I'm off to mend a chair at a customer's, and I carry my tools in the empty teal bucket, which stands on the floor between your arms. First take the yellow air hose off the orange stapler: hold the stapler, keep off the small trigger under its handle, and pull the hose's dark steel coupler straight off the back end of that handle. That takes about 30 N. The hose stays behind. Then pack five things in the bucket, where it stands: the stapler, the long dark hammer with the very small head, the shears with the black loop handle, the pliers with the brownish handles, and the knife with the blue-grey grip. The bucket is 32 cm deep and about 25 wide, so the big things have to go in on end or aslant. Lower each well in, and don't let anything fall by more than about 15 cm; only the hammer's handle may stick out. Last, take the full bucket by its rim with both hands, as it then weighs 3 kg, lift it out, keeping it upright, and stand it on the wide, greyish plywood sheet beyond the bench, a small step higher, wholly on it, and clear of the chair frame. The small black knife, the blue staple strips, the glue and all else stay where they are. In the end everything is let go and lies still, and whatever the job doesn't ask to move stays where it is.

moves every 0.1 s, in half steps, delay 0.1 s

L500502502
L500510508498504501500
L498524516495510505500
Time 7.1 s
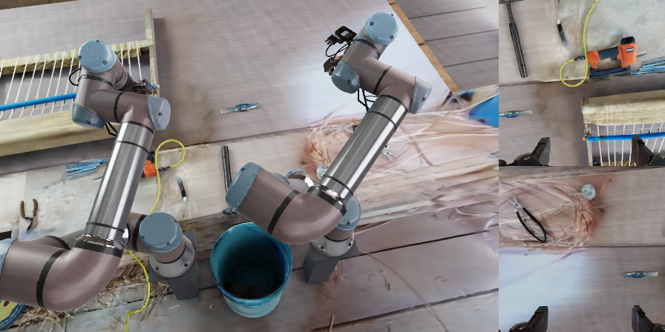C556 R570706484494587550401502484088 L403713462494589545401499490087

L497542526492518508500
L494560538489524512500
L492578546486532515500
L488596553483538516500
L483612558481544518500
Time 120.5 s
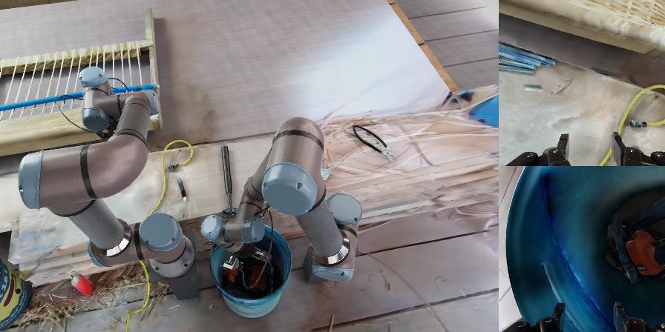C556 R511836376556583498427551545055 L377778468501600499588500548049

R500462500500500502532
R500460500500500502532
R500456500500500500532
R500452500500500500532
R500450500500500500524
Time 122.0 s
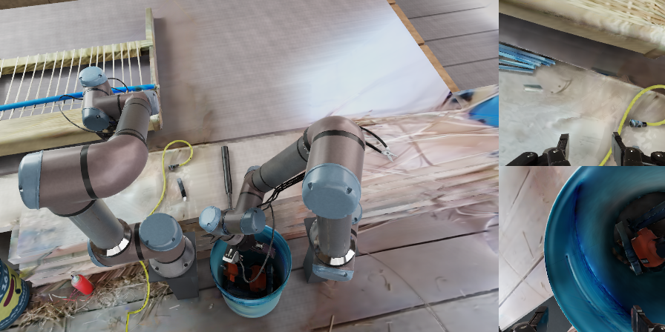C556 R510821376556583498427551545087 L377778468501600499588500548049

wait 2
R499502504
R490502516501506502500
R476500537503512503500
R461500564505522505500
R446498596506532508500
R438498629508540510500
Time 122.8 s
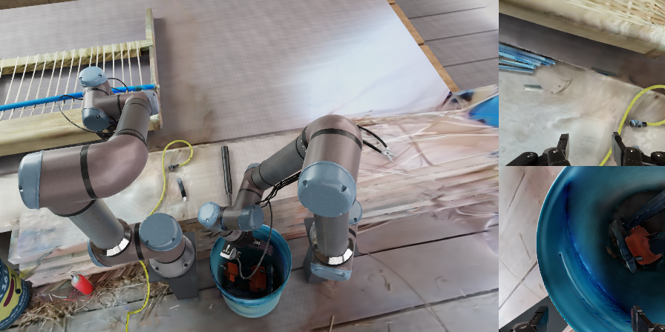C556 R507822381554584495429549550087 L377778468501600499588500548049

R435496663510548511500
R440496699512556511500
R454494734515564512500
R475494766517570513500
R491494712514556510500
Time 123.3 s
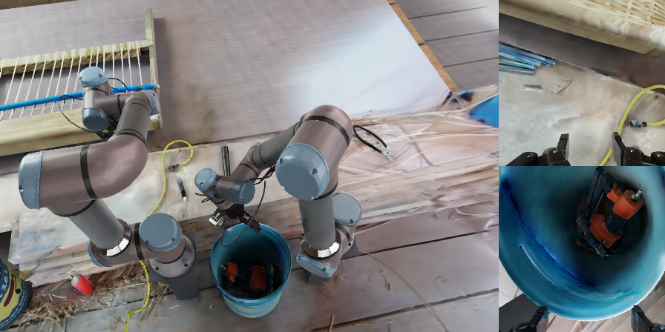C556 R498821409546587486443541571087 L377778468501600499588500548049

R516492733516560508500
R547490752516564508500
R545492704515552506500
R577490730517558504500
R615488751520566503500
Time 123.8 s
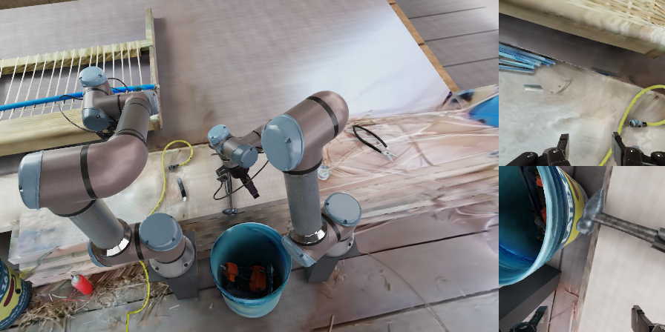C556 R500820441538590481464534587087 L377778468501600499588500548049

R603490702516552502500
R643486721518560503500
R687484728518566501500
R658486681515554500500
R701484688517560498500
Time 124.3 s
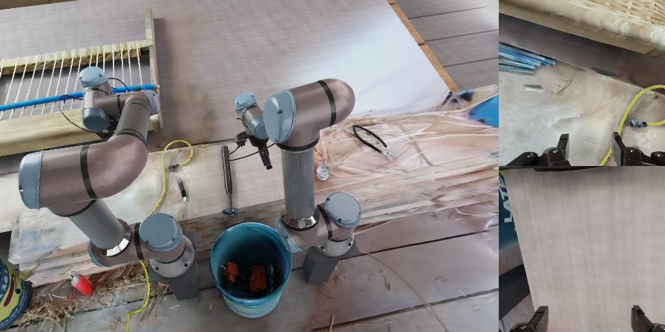C556 R521819478530593479496524597087 L377778468501600499588500548049

R656488631513544497500
R701486641516552496500
R745482640518560494500
R705486609514550495500
R744482604514556493500
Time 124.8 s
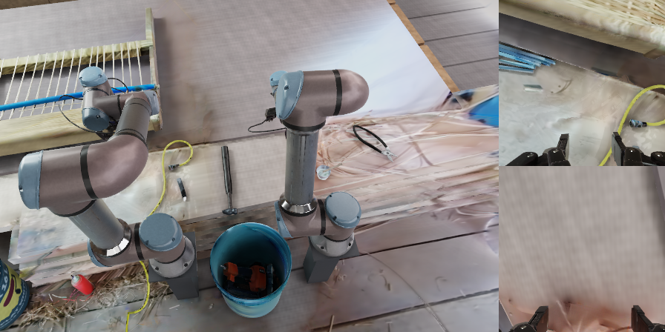C556 R551816501525594479523516596087 L377778468501600499588500548049

R769482588515558491500
R719484565512546493500
R741482550512548493500
R750482533512548493500
R762482518513550491500
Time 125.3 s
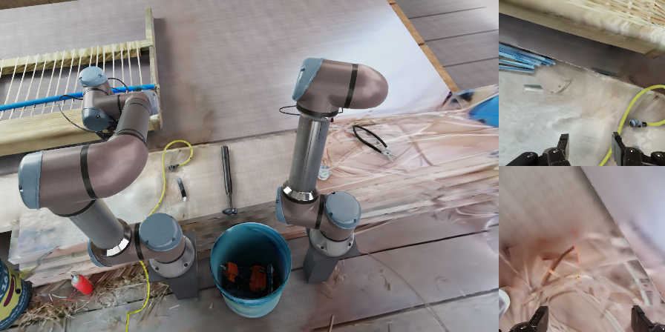C556 R586814512523595479548508587087 L377778468501600499588500548049

R707486508508540492500
R695486497508538492500
R672486489506532493500
R652488486506530493500
R619490485503522495500
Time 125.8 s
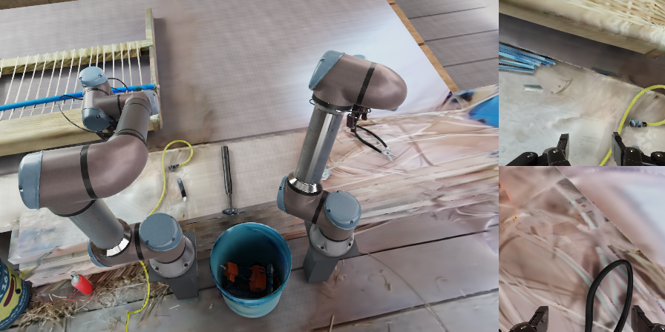C556 R615812513522595478564502577087 L377778468501600499588500548049

R579494489503516497500
R546496491502508499500
R524498496
R511498497
R504498499
